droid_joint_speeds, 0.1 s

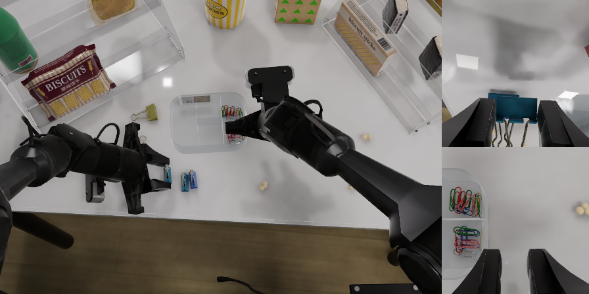R joints 38 105 -71 -22 37 50, 352 -67 82, 42 5 -91, 12 -99 0, 18. L joints -11 103 -44 -61 44 -61, 265 123 35, 10 -60 -80, 99 14 2, 31. Camera 7 6 850, 36 1 -93, 4 -100 0

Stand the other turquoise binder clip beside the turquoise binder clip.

[0.00, 0.00, 0.00, 0.00, 0.00, 0.00, 0.80, -0.05, 0.04, 0.00, -0.04, -0.05, 0.04, 0.68]
